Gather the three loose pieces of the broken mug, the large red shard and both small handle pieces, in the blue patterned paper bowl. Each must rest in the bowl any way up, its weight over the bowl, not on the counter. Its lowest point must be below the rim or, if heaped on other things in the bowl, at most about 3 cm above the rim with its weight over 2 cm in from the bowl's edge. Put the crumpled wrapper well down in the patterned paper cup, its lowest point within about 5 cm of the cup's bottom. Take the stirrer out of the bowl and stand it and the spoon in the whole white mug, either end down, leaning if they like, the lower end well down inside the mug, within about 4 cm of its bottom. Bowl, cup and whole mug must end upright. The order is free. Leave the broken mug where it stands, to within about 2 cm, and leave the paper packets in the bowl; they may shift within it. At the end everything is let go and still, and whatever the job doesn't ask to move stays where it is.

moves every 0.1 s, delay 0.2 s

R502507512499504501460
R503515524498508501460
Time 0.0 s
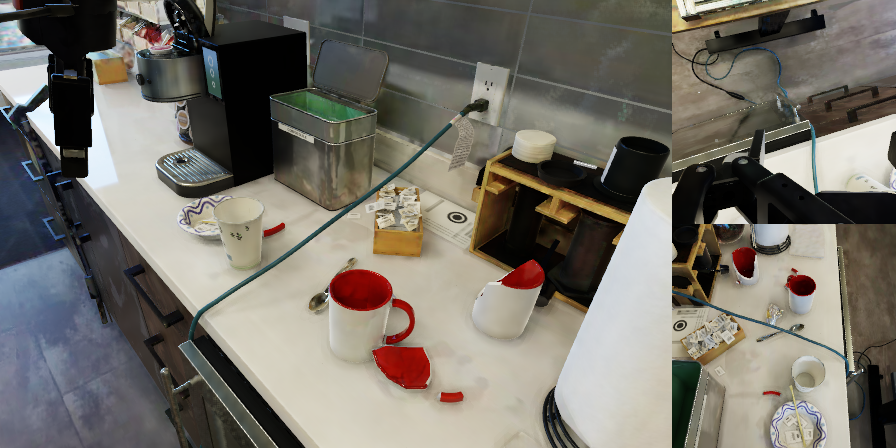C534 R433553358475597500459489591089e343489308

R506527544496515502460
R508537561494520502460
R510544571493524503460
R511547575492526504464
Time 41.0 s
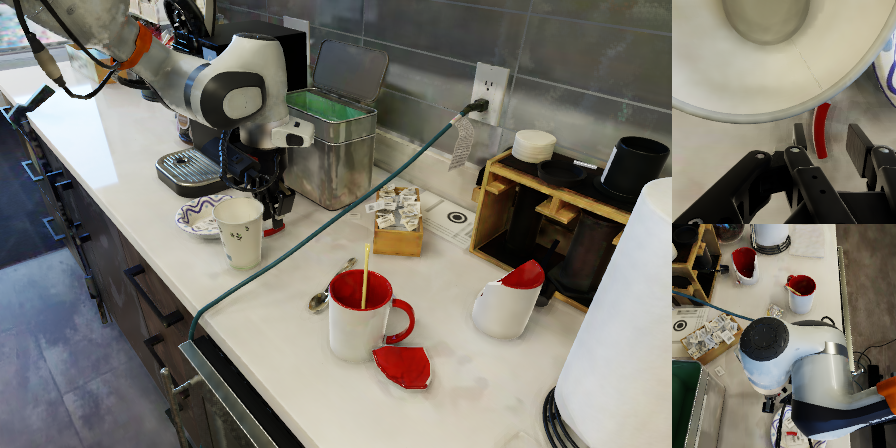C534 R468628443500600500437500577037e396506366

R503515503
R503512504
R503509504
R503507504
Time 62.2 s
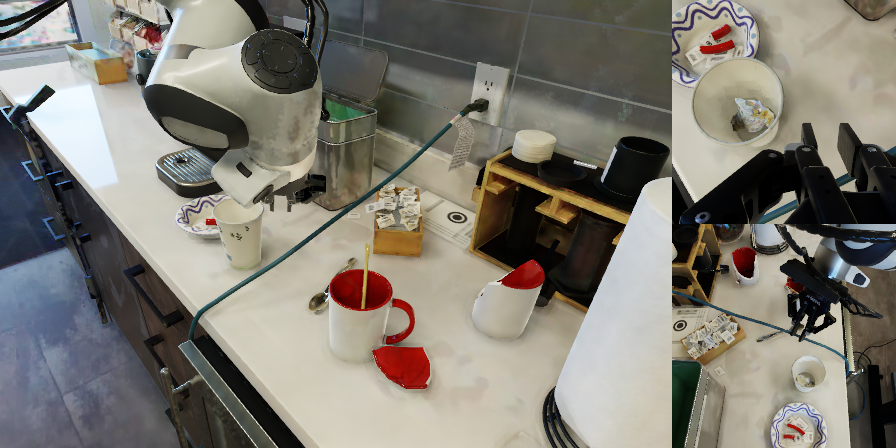C534 R480598410491582557600509504024e386490337

R557517483479516500500
R544525489483513499500
R525536498490508499500
R513543505494504499500
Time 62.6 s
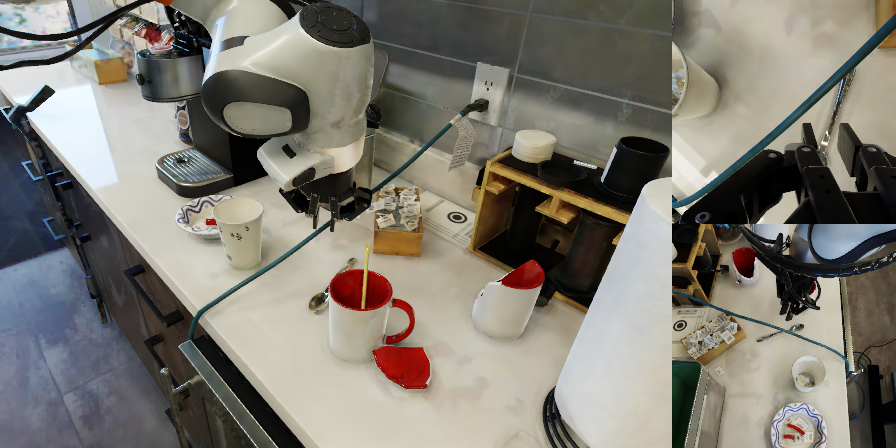C534 R497603403497592538598510485024e395495343

R502544504496502498500
R495542502497502497500
R494534500499501496500
R493527497500500496500
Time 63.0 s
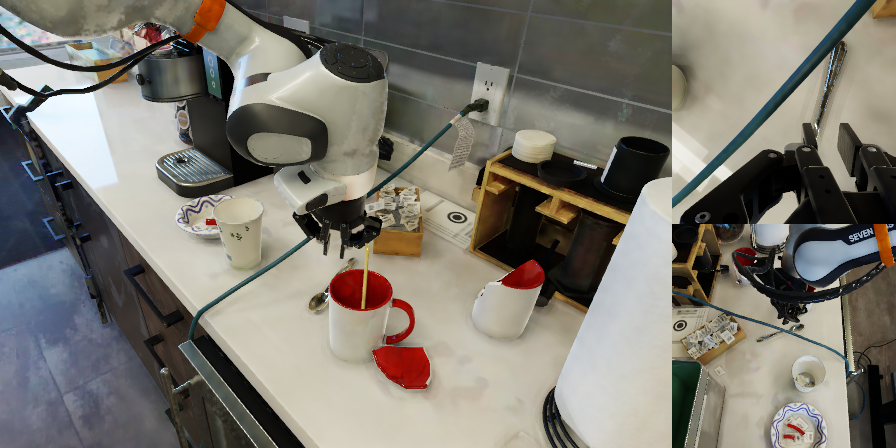C534 R500617402496595532597511480024e401500348

R495514497500500496500
R498504499500500496500
R500498501500500496500
R501496502501499496500
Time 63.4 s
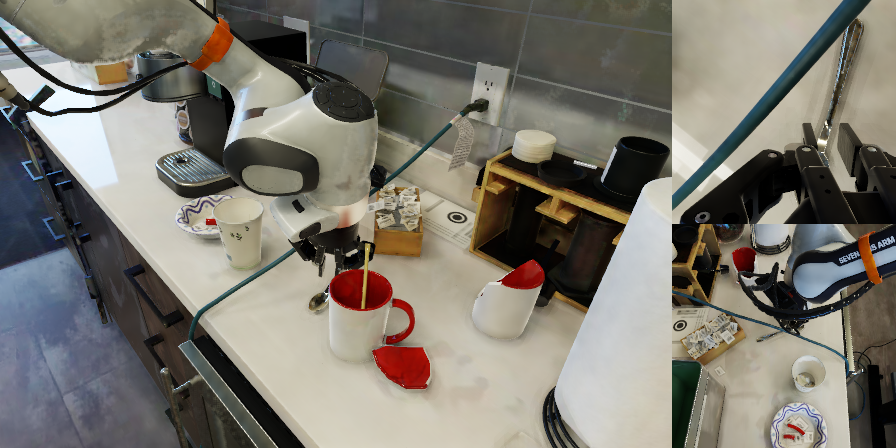C534 R498625401496595531597511479024e403502350

R501496502501499496500
R501496502501499496500
R499496502500500497500
R497496502
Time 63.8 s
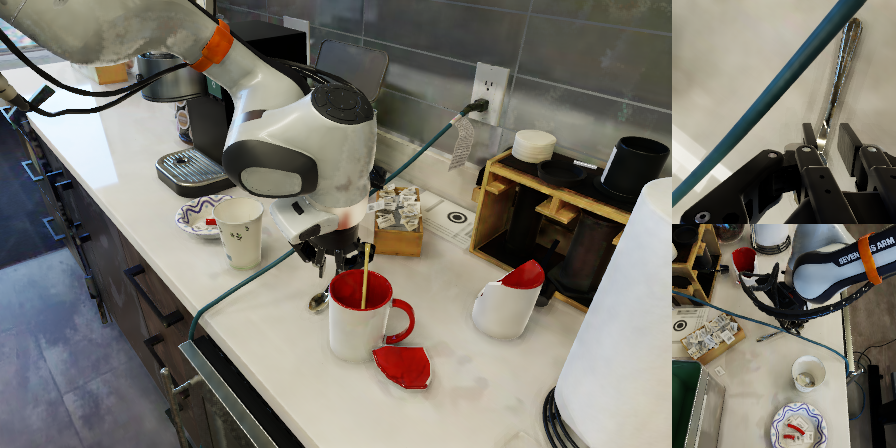C534 R498625401497595532597510479024e403502350

R496496501
R497496499
R498497498
R500498497
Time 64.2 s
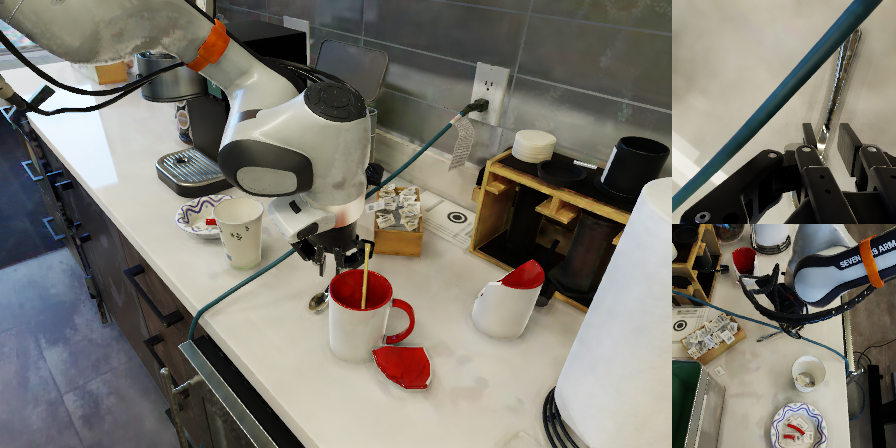C534 R498625402499595532598508480024e402501350

hold
hold
hold
hold
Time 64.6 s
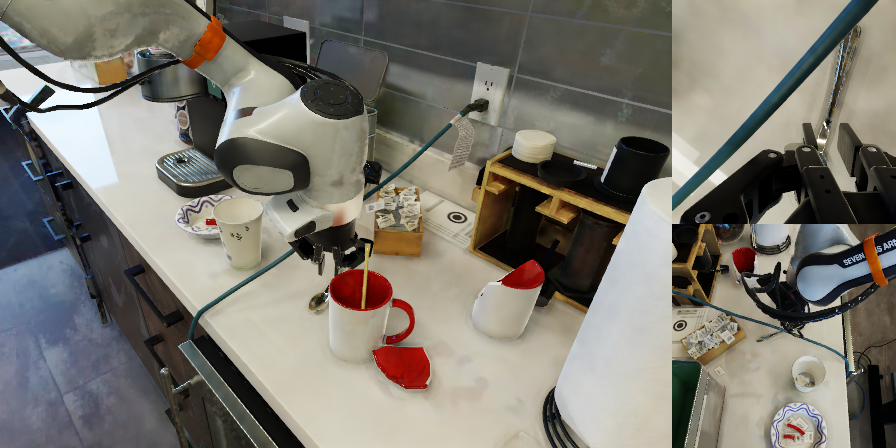C534 R498624401499595532597508479024e402501350

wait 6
R501502500
R502502498
R502507498500499500500
R503512499
R503517501
R504520503
R505519505
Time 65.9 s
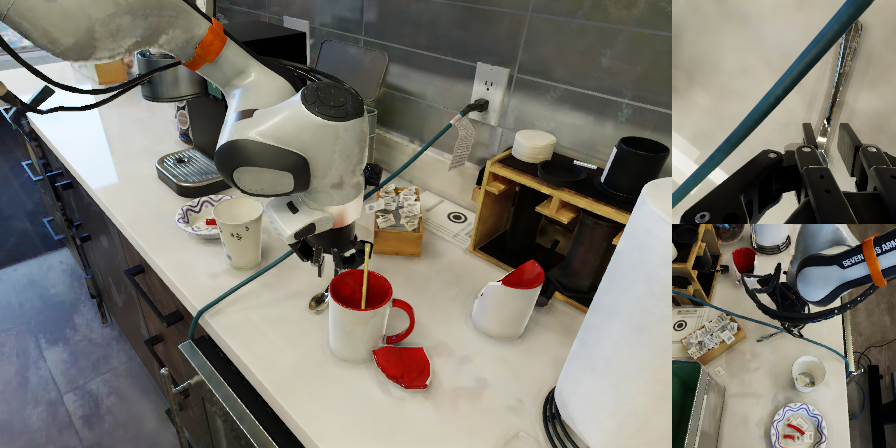C534 R497625400499595531597508479024e402501350

R506517507
R507512508501498498500
R507508507501498498500
R508505507502498498500
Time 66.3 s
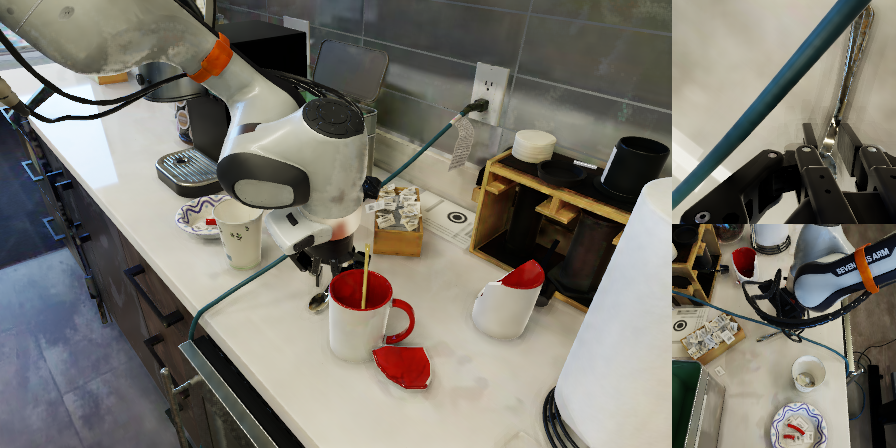C534 R496631400498595530597509478024e404503351

R508503506502498498500
R508502505502498498500
R507502505501498498500
R507502505501498498476
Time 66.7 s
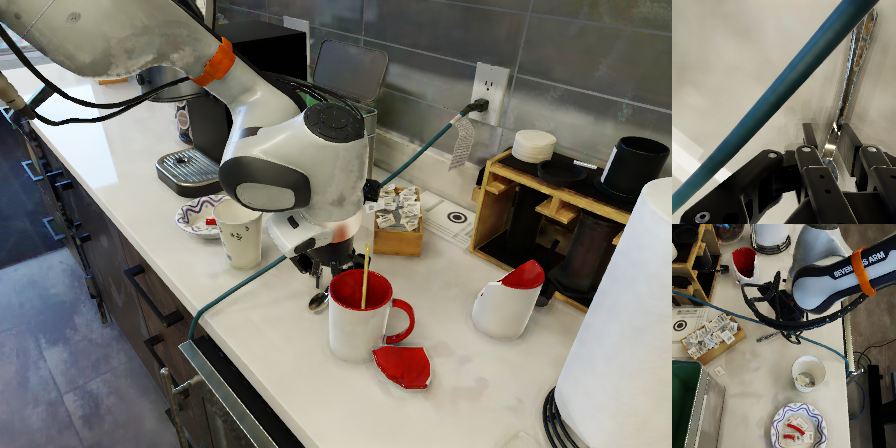C534 R497631401498595531597509478024e404503352

R506502504501498498476
R504502502501499499480
R503502500501499499490
R501502499500500500492
